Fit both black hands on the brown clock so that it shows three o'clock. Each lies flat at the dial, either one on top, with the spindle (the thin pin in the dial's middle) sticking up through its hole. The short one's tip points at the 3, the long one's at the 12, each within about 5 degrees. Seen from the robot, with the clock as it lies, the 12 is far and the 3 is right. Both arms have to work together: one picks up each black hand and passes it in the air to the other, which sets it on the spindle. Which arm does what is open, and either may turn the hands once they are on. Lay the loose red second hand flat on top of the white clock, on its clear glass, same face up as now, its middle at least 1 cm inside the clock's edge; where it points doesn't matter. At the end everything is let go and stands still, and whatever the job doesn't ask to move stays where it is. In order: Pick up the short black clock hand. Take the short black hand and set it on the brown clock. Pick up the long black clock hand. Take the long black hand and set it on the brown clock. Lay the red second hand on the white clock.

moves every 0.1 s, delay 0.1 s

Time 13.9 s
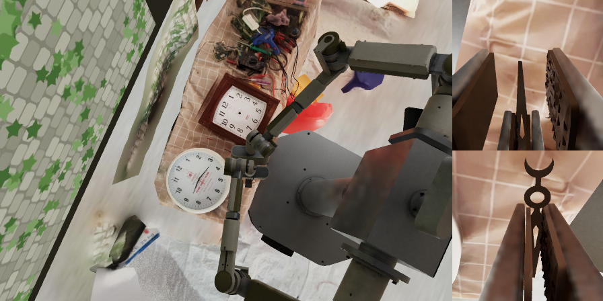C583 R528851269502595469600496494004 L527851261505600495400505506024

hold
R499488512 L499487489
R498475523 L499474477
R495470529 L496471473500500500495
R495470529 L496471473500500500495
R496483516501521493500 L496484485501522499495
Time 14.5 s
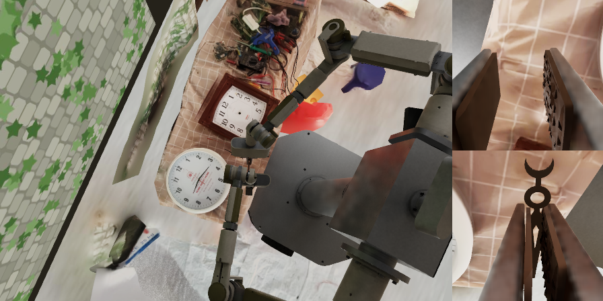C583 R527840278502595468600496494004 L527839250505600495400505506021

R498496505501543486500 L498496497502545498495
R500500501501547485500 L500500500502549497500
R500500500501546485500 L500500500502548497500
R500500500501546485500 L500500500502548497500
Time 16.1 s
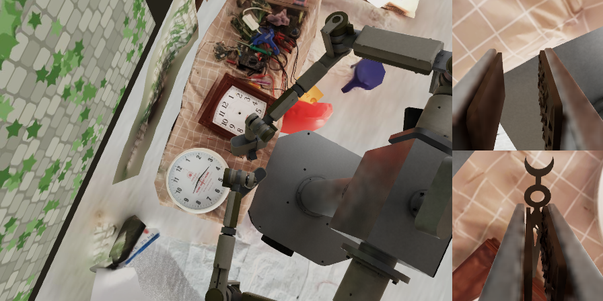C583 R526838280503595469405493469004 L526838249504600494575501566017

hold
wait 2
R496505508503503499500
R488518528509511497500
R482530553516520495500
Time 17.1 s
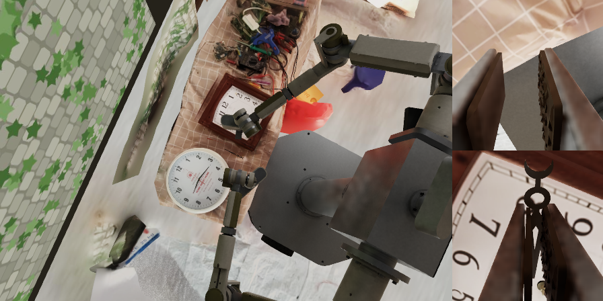C583 R518855317506600505402505518004 L526838249504600494575501566017

R508513561520523497500
R506506535512513499500
R503502511504504500500
hold
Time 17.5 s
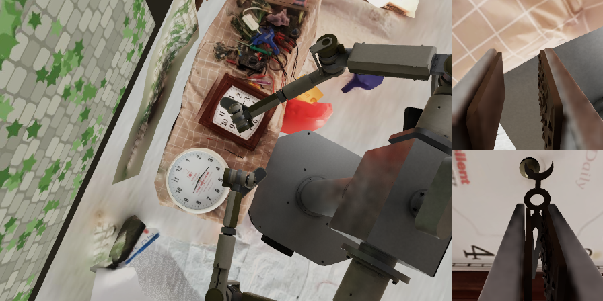C583 R520860339513595527411500545004 L526838249504600494575501566017

hold
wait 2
R500504499
R502511499500501500500
R503512499
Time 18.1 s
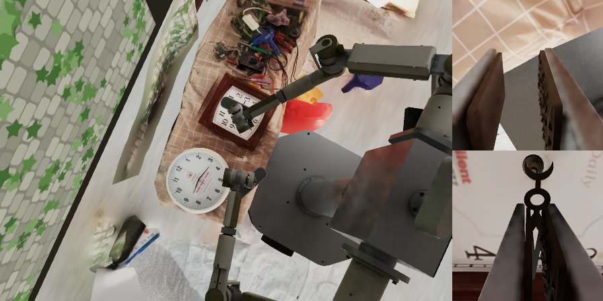C583 R521862340514595527411500546004 L526838249504600494575501566017

R502506499
hold
hold
hold
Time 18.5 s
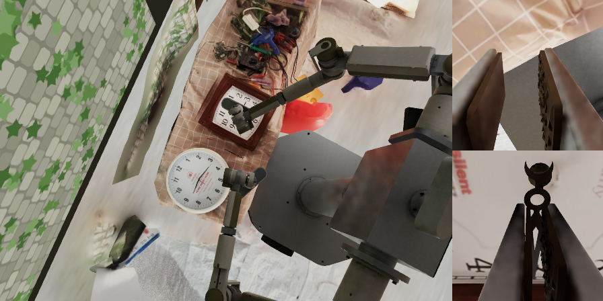C583 R521864339514595527411500546004 L526838249504600494575501566017

hold
R499501500
R499501499
R499501498
hold
R499502500
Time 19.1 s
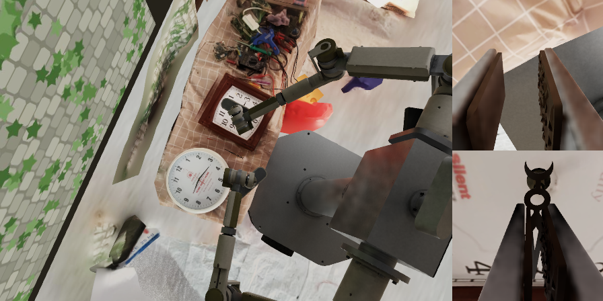C583 R521864339514595527412500547004 L526838249504600494575501566017

R499502501
hold
R500502500
R500503500
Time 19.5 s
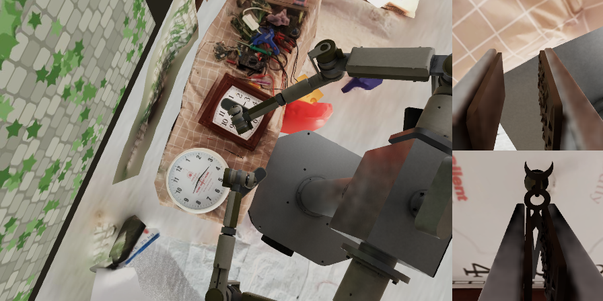C583 R521865339514595527412500547004 L526838249504600494575501566017

R500502500
R500502500
R500502500
R500502500
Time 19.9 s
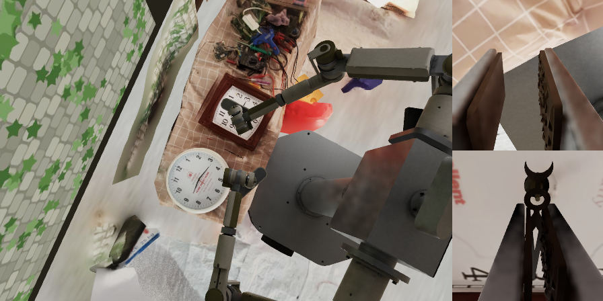C583 R521866339514595527412500547004 L526838249504600494575501566017

R500502500
hold
hold
hold
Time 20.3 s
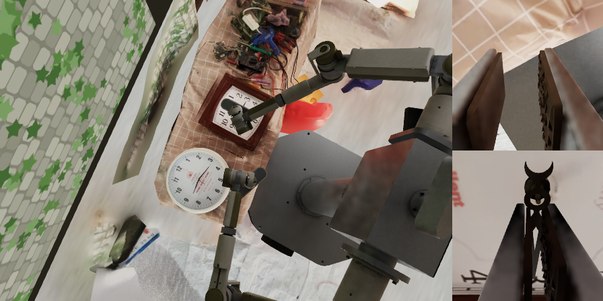C583 R521866339514595527412500547004 L526838249504600494575501566017

hold
R499500500500501500518
R500500500500501500518
R500500500500500500505
hold
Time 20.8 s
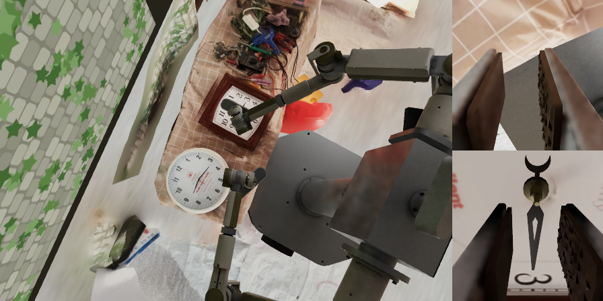C583 R520866339514595527412500547022 L526838249504600494575501566017

hold
hold
R500485500
R500470500
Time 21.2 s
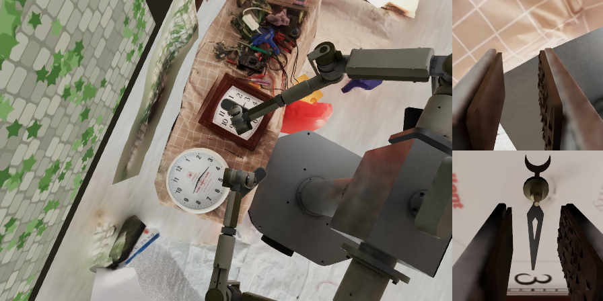C583 R521864337515595526411501546022 L526838249504600494575501566017

R508466509
R518468518
R522469520
R522468521
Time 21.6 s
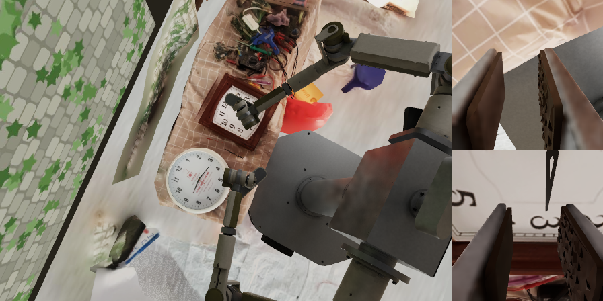C583 R526852342514595526411501546022 L526838249504600494575501566017

R512482513497478494500
R502496505494455487500
R500500501493452486500
R500500500492452486500
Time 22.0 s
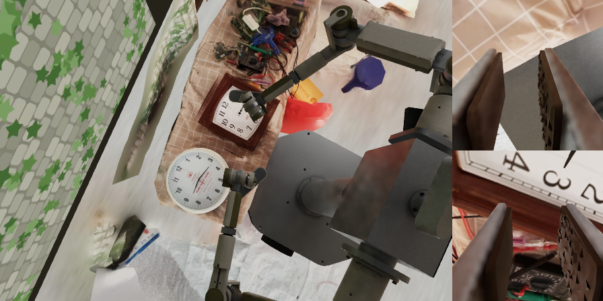C583 R530845347514595528402517494022 L526838249504600494575501566017

R500500500492452486500
R500500500493452487500
R500500500493452487500
R500500500492452486500
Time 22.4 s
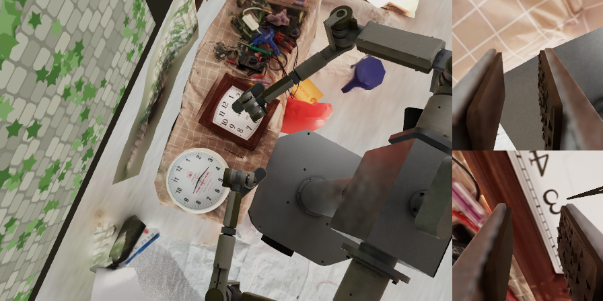C583 R530845346514595527441530425022 L526838249504600494575501566017

R500500500492452486500
R500500500493452486500
R500500500496474493500
R500500499499497499500
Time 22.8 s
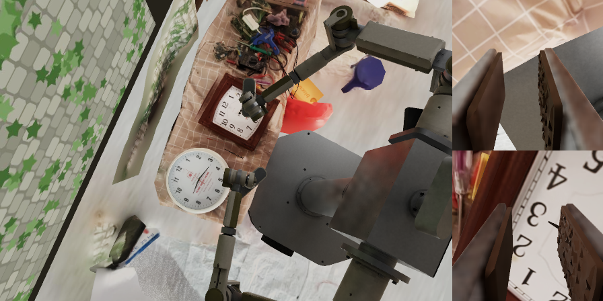C583 R530845346514595527501527404022 L526838249504600494575501566017

hold
hold
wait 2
L499502503501499500500
L496507511501497500500
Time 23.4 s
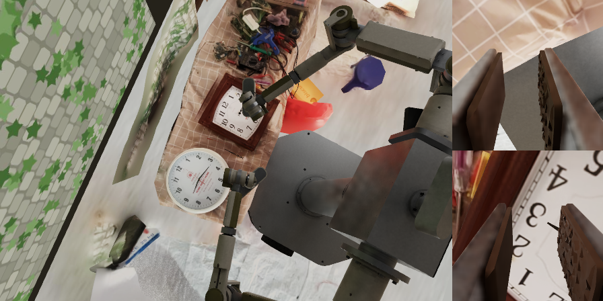C583 R530845346514595527501527404022 L526838249504600495575500566017

L491513520501496500500
L488518529502494501500
L485523535502493502500
L484526540502492502500
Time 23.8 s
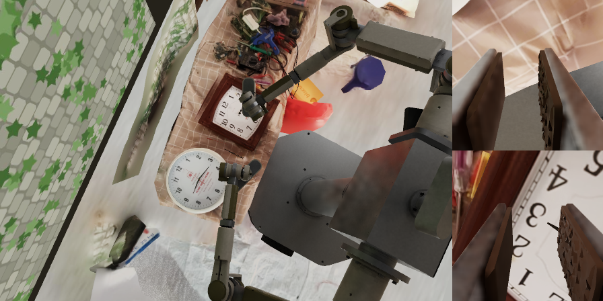C583 R530845346514595527501527404022 L520846261503600498569500573017

L483528541503491502500
L483529540503491503500
L483528537502491503500
L484527535502491503500
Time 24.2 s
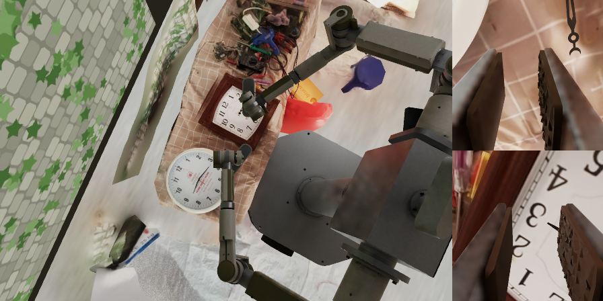C583 R530845346514595527501527404022 L511859278499600502558499582017

L485525530502491504500
L487521524502492504500
L490517519501494503500
L492514514501495502500
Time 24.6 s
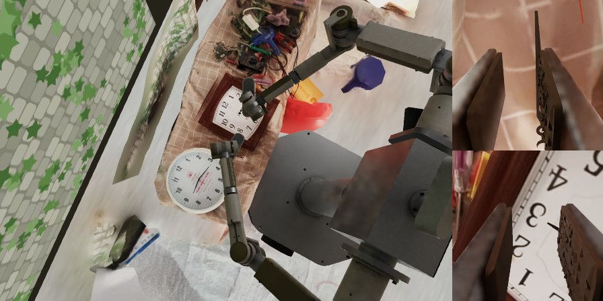C583 R530845346514595527501527404022 L504868289492600504547500588017

L495510510501496502500
L497505505
L500502502
hold
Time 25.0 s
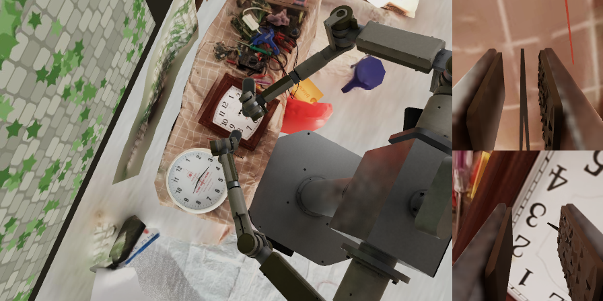C583 R530845346514595527501527404022 L503871292490599505544500590017

hold
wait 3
L500502500
L500503500
L501502500
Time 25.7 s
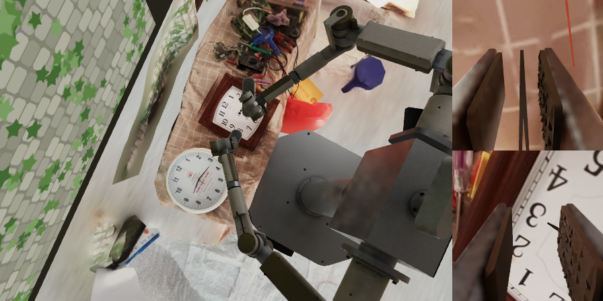C583 R530845346514595527501527404022 L503872292490599505544500590017

L501502501
L500502500
L500502500
hold
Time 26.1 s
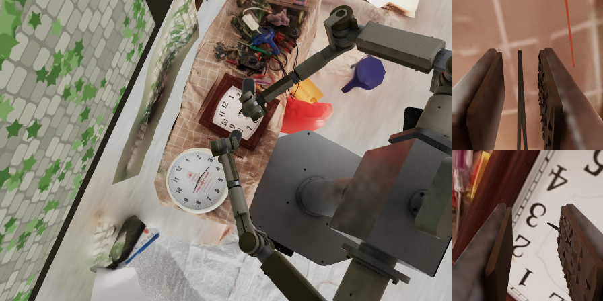C583 R530845346514595527501527404022 L503872292490599505544500590017

L500501500
hold
L500501500
hold
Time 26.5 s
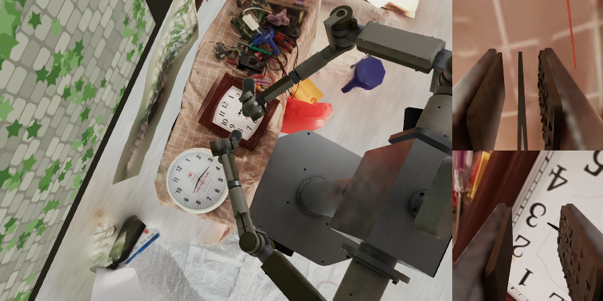C583 R530845346514595527501527404022 L503873292490599505544500590017

L500501500
L500502500
hold
L500501500
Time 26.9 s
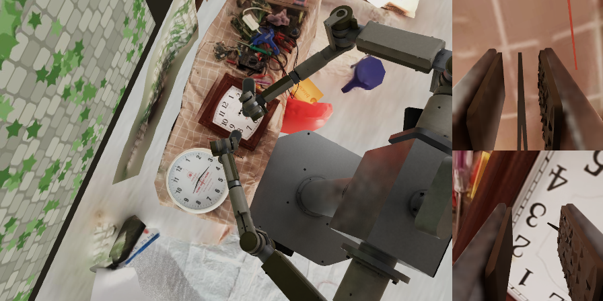C583 R530845346514595527501527404022 L503873292490599505544500590017

L500502500
L500500500
L500500500
hold
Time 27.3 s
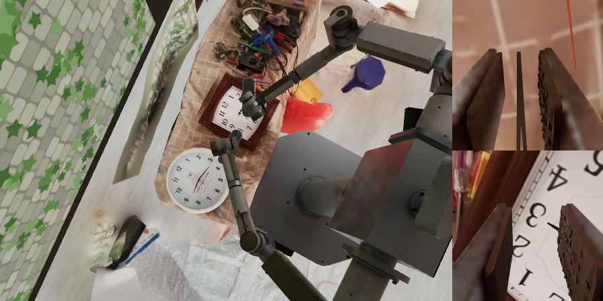C583 R530845346514595527501527404022 L503873292490599505544500590017

L500500500
L500499500
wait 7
L500501500
hold
L500501500500500500495
L500501500500500500495
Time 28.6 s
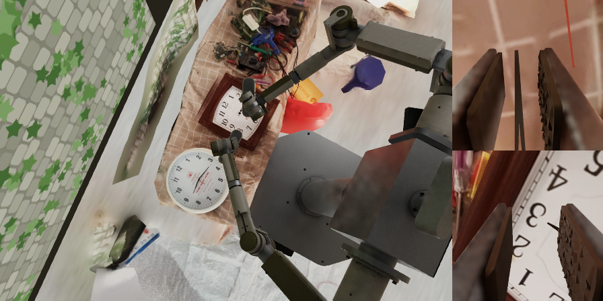C583 R530845346514595527501527404022 L503873292490599504544500590014

L500500500500500500495
L500500499500500500495
L500500500500500500495
L500500500500500500495
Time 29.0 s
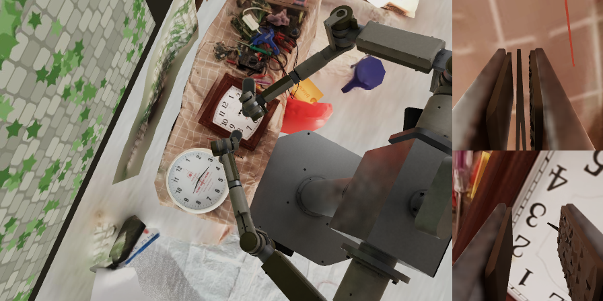C583 R530845346514595527501527404022 L503873292491599505544500590004

hold
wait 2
L500500500500500500508
hold
hold
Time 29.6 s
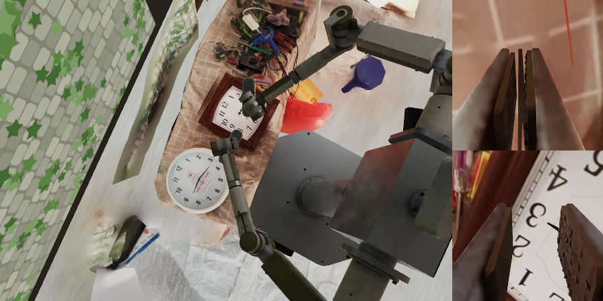C583 R530845346514595527501527404022 L503873292491599505544500590005

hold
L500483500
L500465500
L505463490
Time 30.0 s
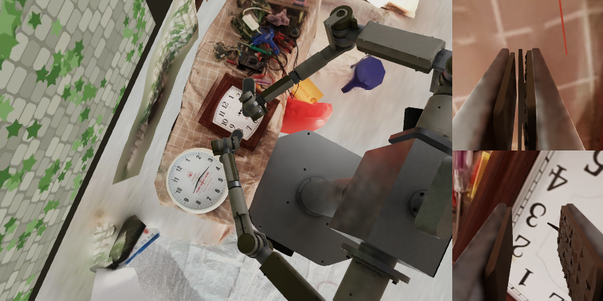C583 R530845346514595527501527404022 L504866292491599505544500590005

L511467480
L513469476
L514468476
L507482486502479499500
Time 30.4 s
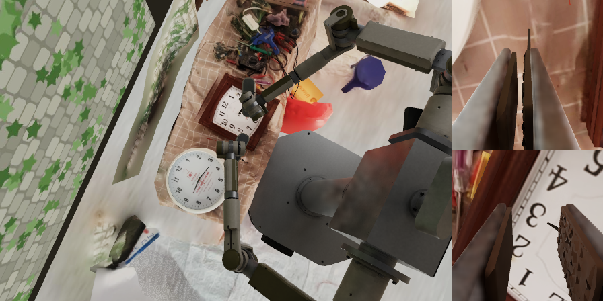C583 R530845346514595527501527404022 L511852283491599505544500590003

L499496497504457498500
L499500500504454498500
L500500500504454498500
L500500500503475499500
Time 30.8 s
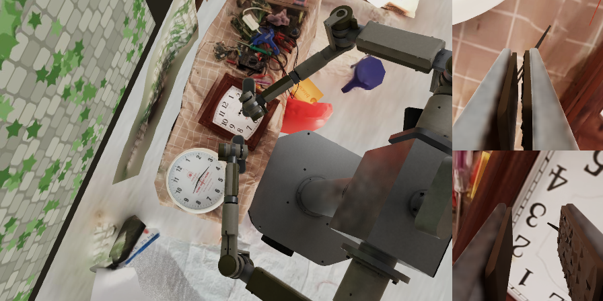C583 R530845346514595527501527404022 L511851281491599504474493596003

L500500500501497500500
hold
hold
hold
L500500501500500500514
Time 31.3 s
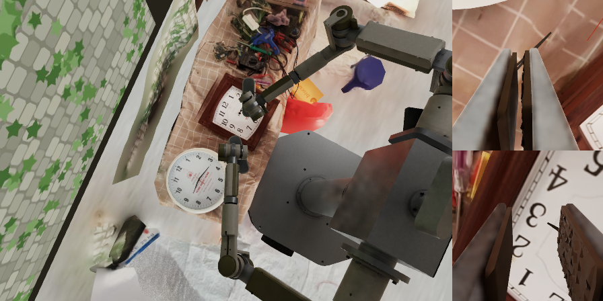C583 R530845346514595527501527404022 L511851281491599505471493595003

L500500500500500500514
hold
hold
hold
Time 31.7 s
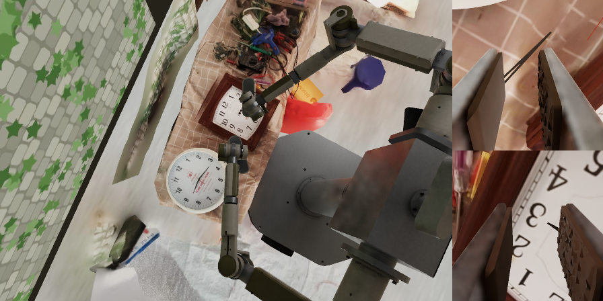C583 R530845346514595527501527404022 L511851281491599505471493595016

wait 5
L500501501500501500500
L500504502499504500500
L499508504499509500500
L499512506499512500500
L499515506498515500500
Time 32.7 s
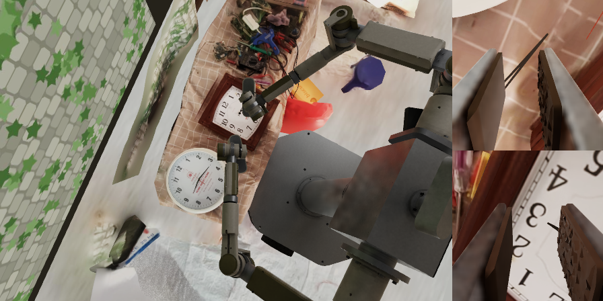C583 R530845346514595527501527404022 L510854283491599505483494598016

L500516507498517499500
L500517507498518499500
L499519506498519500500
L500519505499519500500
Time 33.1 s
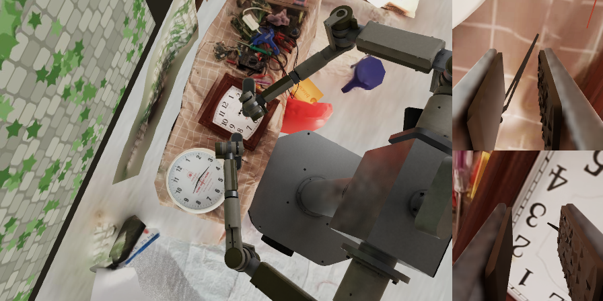C583 R530845346514595527501527404022 L509861286493600504512497599016

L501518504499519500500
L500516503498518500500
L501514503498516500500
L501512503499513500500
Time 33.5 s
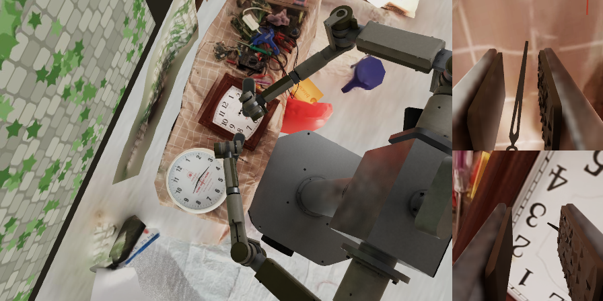C583 R530845346514595527501527404022 L509868287494600503539499592016

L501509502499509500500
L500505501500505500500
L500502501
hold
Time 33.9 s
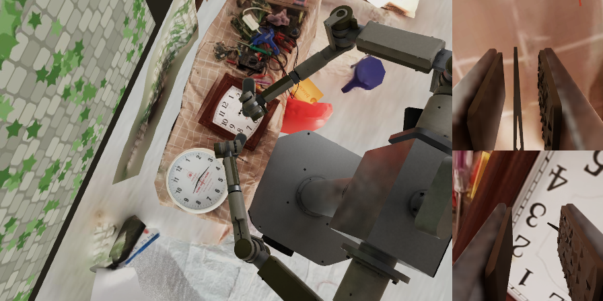C583 R530845346514595527501527404022 L509871288494600504547500588016

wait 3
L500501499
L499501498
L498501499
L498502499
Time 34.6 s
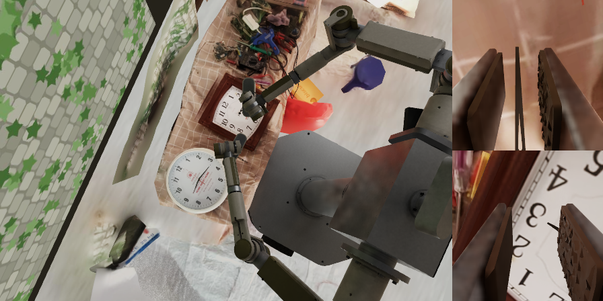C583 R530845346514595527501527404022 L509871288494600504547499588016

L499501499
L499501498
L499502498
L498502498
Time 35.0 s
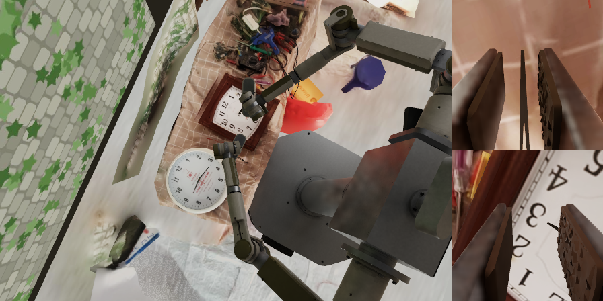C583 R530845346514595527501527404022 L508872287494600504547499588016

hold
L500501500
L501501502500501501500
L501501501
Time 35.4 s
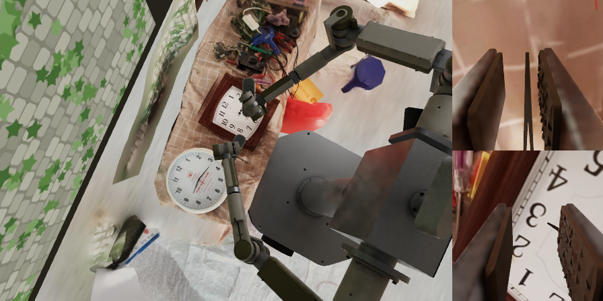C583 R530845346514595527501527404022 L508872287494600504547500588016

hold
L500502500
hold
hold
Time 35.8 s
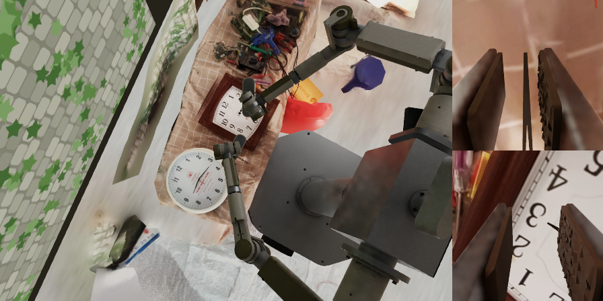C583 R530845346514595527501527404022 L508873287493600504548500588016

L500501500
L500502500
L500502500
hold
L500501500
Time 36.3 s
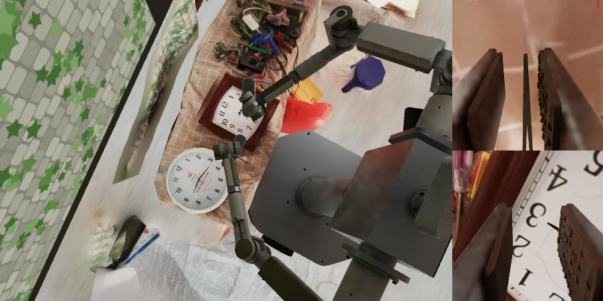C583 R530845346514595527501527404022 L508873287493600504548500588016

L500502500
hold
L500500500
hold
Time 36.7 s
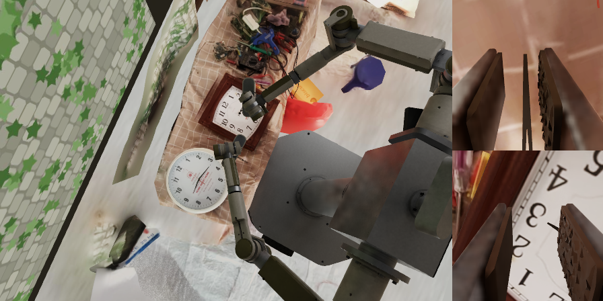C583 R530845346514595527501527404022 L508873287493600504548500588017

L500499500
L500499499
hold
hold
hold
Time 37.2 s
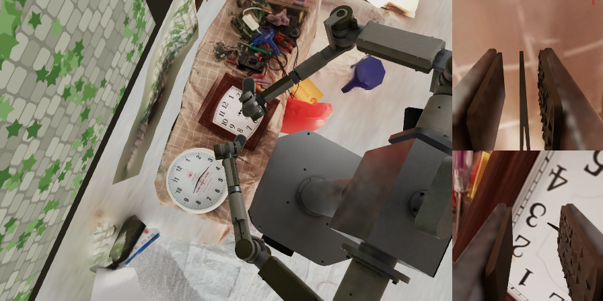C583 R530845346514595527501527404022 L508873287493600504548500588017

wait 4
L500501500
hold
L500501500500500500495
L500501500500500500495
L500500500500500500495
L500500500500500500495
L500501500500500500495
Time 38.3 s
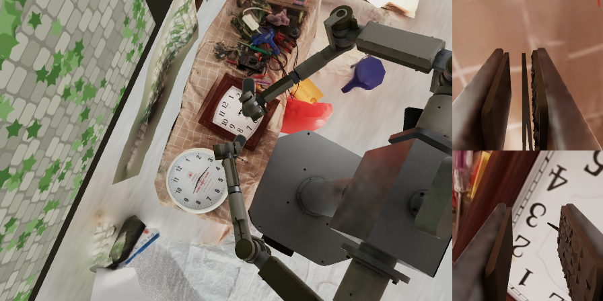C583 R530845346514595527501527404022 L508873287493600504548500588009

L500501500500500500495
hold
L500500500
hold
